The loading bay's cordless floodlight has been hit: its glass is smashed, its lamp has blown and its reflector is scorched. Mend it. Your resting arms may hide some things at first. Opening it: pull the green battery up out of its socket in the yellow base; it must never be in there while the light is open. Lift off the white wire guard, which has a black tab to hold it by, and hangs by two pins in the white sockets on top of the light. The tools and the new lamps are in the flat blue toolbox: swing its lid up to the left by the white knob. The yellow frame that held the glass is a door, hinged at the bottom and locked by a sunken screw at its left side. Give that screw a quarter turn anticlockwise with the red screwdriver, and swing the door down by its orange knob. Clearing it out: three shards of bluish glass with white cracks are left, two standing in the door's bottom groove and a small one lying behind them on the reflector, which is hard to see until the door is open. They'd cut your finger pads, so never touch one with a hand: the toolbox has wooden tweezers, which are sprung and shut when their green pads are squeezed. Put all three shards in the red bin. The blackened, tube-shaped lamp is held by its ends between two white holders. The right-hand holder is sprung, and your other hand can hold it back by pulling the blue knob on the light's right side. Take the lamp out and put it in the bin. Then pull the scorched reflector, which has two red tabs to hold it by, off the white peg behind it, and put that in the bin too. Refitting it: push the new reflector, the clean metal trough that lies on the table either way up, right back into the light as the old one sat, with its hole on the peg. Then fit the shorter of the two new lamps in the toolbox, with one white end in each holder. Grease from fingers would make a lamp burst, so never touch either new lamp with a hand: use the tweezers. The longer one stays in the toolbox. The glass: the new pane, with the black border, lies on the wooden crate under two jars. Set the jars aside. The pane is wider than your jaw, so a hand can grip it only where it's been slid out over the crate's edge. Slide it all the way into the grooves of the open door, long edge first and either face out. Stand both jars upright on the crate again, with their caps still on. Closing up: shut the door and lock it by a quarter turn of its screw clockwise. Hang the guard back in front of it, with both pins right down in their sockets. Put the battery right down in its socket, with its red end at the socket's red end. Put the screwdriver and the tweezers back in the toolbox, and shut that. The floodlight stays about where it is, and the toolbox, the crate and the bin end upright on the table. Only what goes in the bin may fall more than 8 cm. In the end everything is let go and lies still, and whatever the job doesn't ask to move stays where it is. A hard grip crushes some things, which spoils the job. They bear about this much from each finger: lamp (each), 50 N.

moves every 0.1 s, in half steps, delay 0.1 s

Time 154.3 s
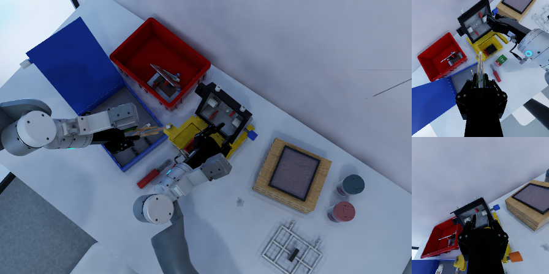C573 R511718319559531575558549435032e508698199 L459709316555578528521520404023e344667294

R511510480516506537500 L538506500524528499490e508468506
R513506479515506535500 L536502511528528499490
R513506481515506535500 L539504512526526499490
R515508483513504535500 L536512511524526499490
R517508483513504533500 L538512510526526497490
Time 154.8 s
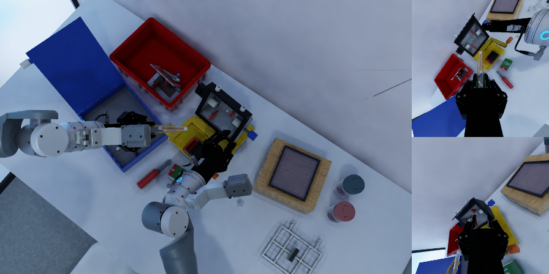C573 R514720315550539577534573441032e508704191 L469711318564570531498542409023e346663295

R519506485515506533500 L539514512526526499490
R519508487515506535500 L539516512524526499490
R522510489515506535500 L539516514524526499490
R526510491515508533500 L537516515526526499490
R526512493513506533500 L539514512526526497490
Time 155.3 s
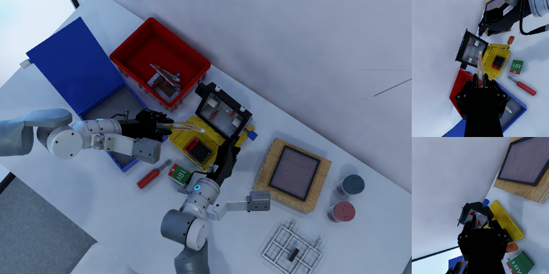C573 R518722313541542581506587451032e507710184 L479713322573561530479563425023e350662296

R528514497513506535500 L536512511526526499490
R532516499515506533500e475530483 L537510513526526499490
R530518503513506531500e472530489 L536504511524526499490
R526524505511506534500 L534502511524524499490
R525520517509504522500 L531506515518518499490
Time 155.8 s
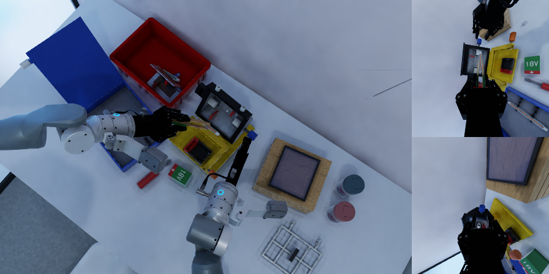C573 R524725314531543585476590463032e503715181 L489715324581553525465578449023e356661298

R521518523504502510500 L525512515510510500490
R513516523502502506500 L521512515508506500490
R511506518 L514512507506506500490
R505504516 L508512508
R505502516 L506512508
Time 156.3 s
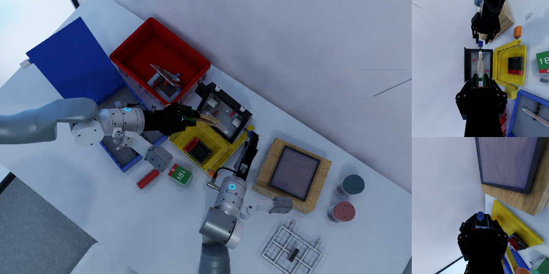C573 R528730319531543585471589466032e500716184 L493716327583550523463582456023e360662298

R505502514 L508510508
R505502514 L508510506
R503504514 L506510506
R503504514 L506512506
R500502510 L504508504
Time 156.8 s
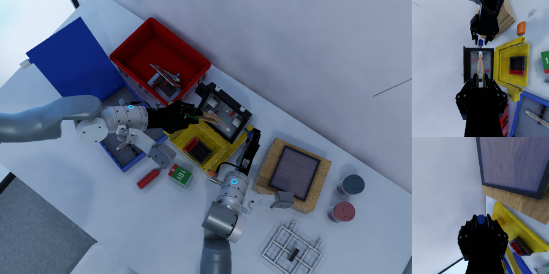C573 R529731322531543585471589466032e499715187 L495718329583550523463582456023e362662298

R500498504 L502506500
R498496502
R498496502
hold
hold
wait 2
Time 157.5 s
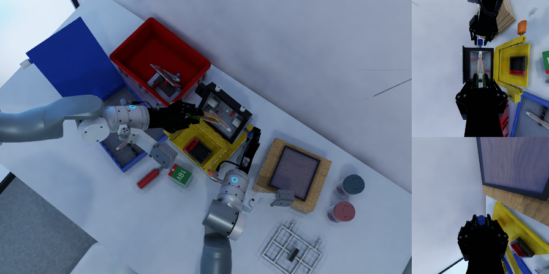C573 R529731322531542585471589466032e499715188 L495719329583551523462582456023e363663298

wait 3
R498500500500498502467
R496498502500498502467
R500498500500500500479
R500500500500500500480
R500500500500500500480 L506506508
L513514515498502500490
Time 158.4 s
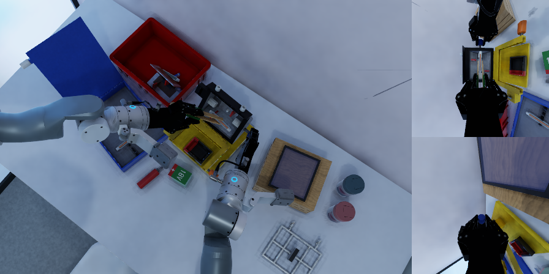C573 R529731323529543586471589466021e499715188 L495719330583550523462582456023e363663298

L508512512
R504498498 L506512510
R506498496 L508512510
R508498494 L508512510498500500490
R510500492 L506510510
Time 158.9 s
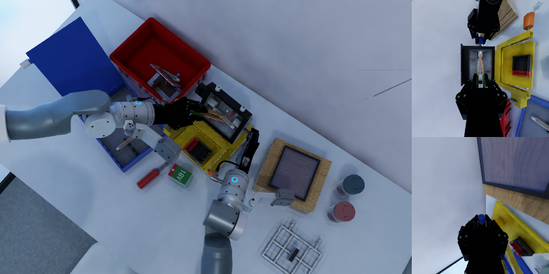C573 R529731322529543585471589465021e499715187 L498722333583551522462581456023e367664299

R512500490e496508492 L506508508
R510498492e494508494 L504506506
R508498494 L506506504
R508498494 L506506506
R510498496 L504504502
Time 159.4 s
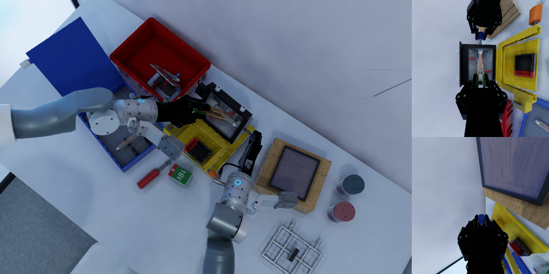C573 R531731321529543585471589465021e499716186 L499723335584551521462581456023e369665299

R508498496
R508500496
R508500496
R506498498
R506498498
R506500498
R506500498
R506498498
R504498498
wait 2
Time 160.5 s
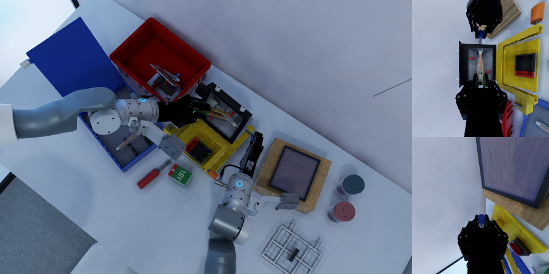C573 R531731320529543586471589465021e499716186 L499724335583551521462581456023e369665299

hold
L500500500502498502490
L498500500504494504490
L498496500504496504490
L496496502502496502490
L496496506504492504490
L496498504506488506490
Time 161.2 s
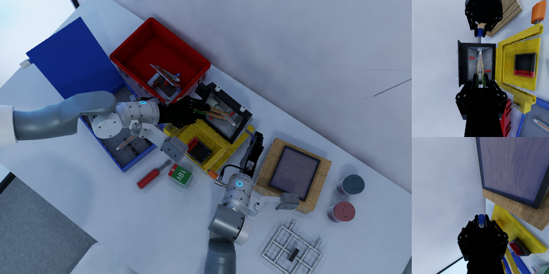C573 R531731320529543586471589465021e499716186 L498724335581553527462581455023e370665299

L500498500506488506490
L504498496506490506490
L504498496506490506490
L504498496506488506490
R498500502 L504498498504494504490
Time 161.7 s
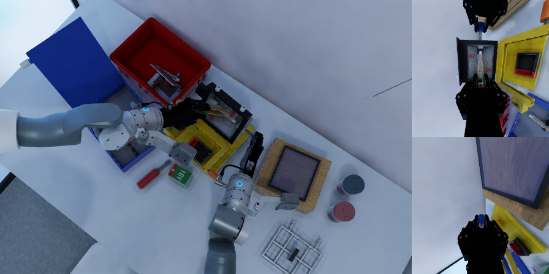C573 R531731320529543586471589465021e499716186 L499724335574555538462581456023e372664299

R496500506
R492500508
R490500510 L498500504
R490500510 L498500504
R490500510 L498500504
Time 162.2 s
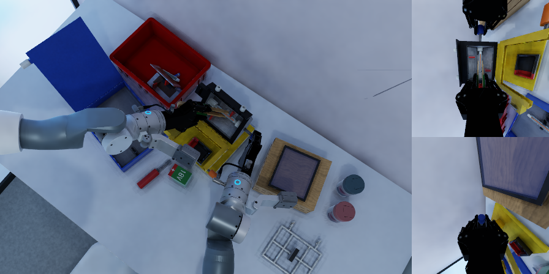C573 R530731321529543585471589465021e499716187 L499724334574556538462581456023e373663299

R492500508
R494500506
R496500504
R498500504
R498500502
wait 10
R498500502500500500514 L500500500500500500514
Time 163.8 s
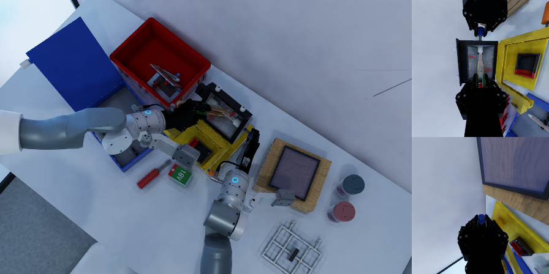C573 R529731322529543585471589465021e498716188 L499724335574555539462581456023e373663299

R498500502500500500514 L500500500500500500506
R496500502500498500512
R490506500
R492508500
R492506500
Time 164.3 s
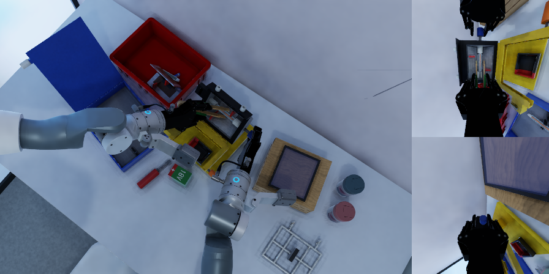C573 R530730322530542586471590466033e498716187 L499724335574556539462581456030e373663299

R494506500
R496504500
R496502500
R491492480
R484480459
R488478454 L488492500
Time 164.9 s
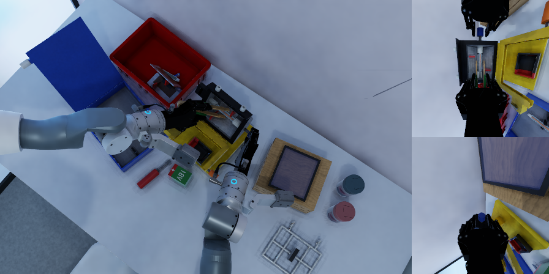C573 R527729319529543586471589465033e499716185 L499724335574556539462581456030e372663299

R492480462 L476488501
R497490480 L470478489
R502496492 L471476479
R504498498 L479476475
R504498498 L483480481
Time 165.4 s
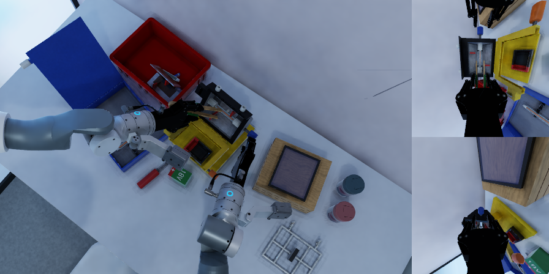C573 R525726314528543586471589465033e500718180 L493719332573556539462581456030e366661299

R504498498 L490488488
R506498498 L492490490
R504500500 L492490488
L492488488
L492490488
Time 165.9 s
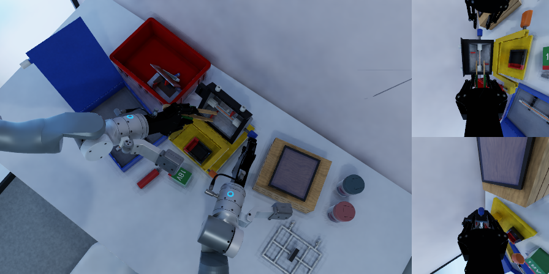C573 R526726314529543586471589465033e500718180 L490717329573556539462581456030e363659299

L492490488
L494490488
L496492492
L498496496
hold
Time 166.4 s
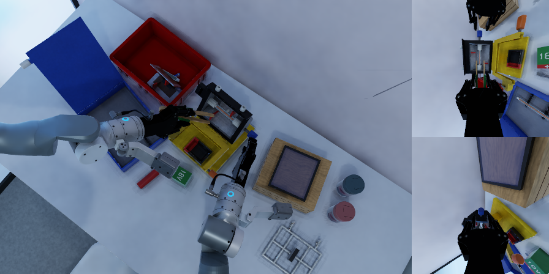C573 R526726314529543586471589465033e500718180 L489715328574555539462581456030e361659298

hold
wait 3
R500498500500500500511 L488504502492492494470
R500498500500500500511 L474508505483486487470
R502498496496494492508 L460516510479480483481
R504498490489486484500 L454518510475478483483
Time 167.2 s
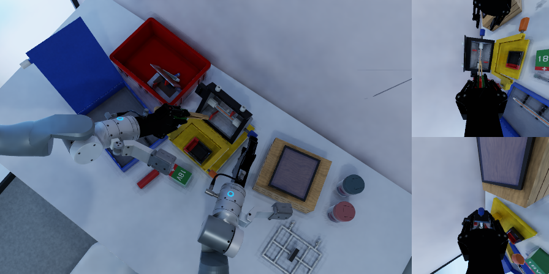C573 R526726314528543586473589464044e501716180 L484716329575553540473580446018e356662297

R508496488483480479500 L452516510475478483483
R509494486481478475500 L452510512475478481483
R512492488481476473500 L452508510475478481490
R512494488481476475500 L452506510475478483490
R515494487481478475500 L452506510475478483490
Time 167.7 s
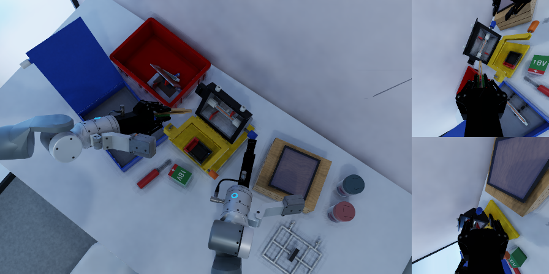C573 R527726311521552583501585447044e509710178 L473717331575550544499567426018e344667294

R517494487481478475500 L452504510477478481490
R520494489481476475500 L452506510477478481490
R524492489481478473500 L452510510475478483490
R526492489481478473500 L452514512475478483490
R524494491481476475500 L452516512477478481490e461516476
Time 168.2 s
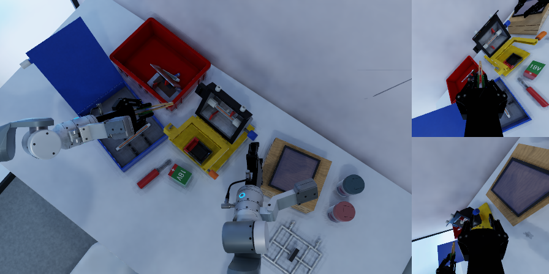C573 R531725308516562577532571437044e516702178 L462717334574546548525547415018e334670289

R530494493481478475500 L450524510477478481490e463516475
R532494495481478475500e513472513 L450534508475478483490
R534494497481478475500e511472516 L450544508475478483490
R532496499483478477500 L452548510475478483490
R532496503483478477500 L452560510475480483490
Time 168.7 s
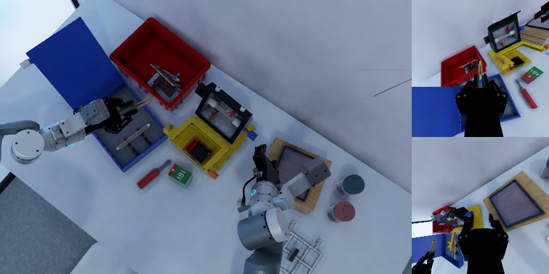C573 R538724307516570569559549436044e519694182 L451724337573544553548522415018e327672284

R536500503481480477500 L452566512477478485490
R524498503489488484500 L464554507486486493490
R524498505489486486500 L472556503488490492490
R528506507485482481500 L468562507484486489490
R528500507489488484500 L470562503486488495490
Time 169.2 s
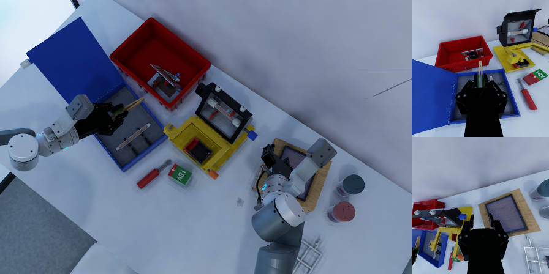C573 R545725308518576562576529442044e521687187 L442736339571543556561502421018e324674282

R530506511487484485500 L482554499492492496490
R543512514483480479500 L490550498494494496490
R528506511487488487500 L492540496494498500490
R522506511492492490500 L496530498
R527510513492490488500 L498526500e504518496
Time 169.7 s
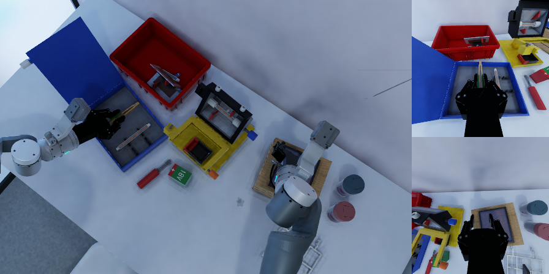C573 R552727311521579557586514450044e520680194 L440745340570544557564497424018e325677282

R526512511490490488500 L498528498e504520496
R522508509492492490500 L498526496
R514506505496496494500 L498518496
R512506506496496496500 L500514498
R510506508496496496500e493478516 L500514498
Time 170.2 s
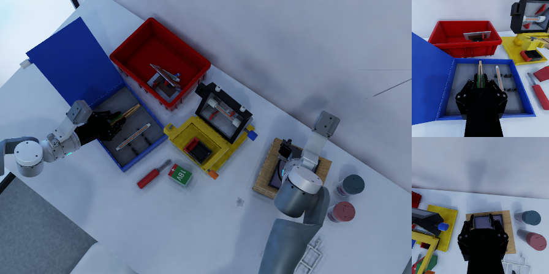C573 R557730313522581554590505456044e517675200 L440749340570544557564497424018e326680281

R512504508496498494500 L500516498
R516502505496496494500 L500518498
R512504506496496496500 L500518498
R510502504 L498514496
L498508496
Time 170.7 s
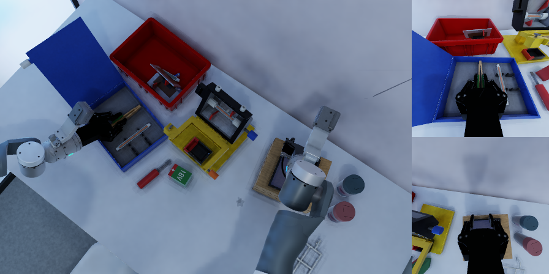C573 R560731315524582552591500458044e515672204 L440752340569544557564497424018e327681281

L500506498
L500504498
L500504498
L500504498
hold
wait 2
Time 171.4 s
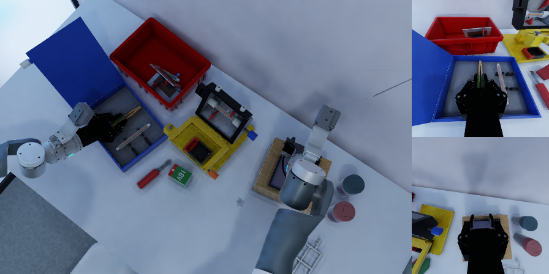C573 R560731315524582552591500458044e515672205 L440752339569544557564497423018e327681281

hold
R498514504502498498500 L500500500500498500527
R496528510506498498500 L500500500500498500527
R494534504 L500500498498500498522
R496530498 L500500498498500498505
R498520498
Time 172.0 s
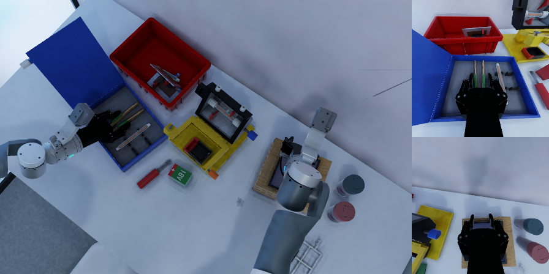C573 R560735316524580555591500459044e515674204 L440753339570544556564496423043e327681281

R498516496 L498498504
R498512494
R498510492
R491508486496494500500
R483506483496486502500
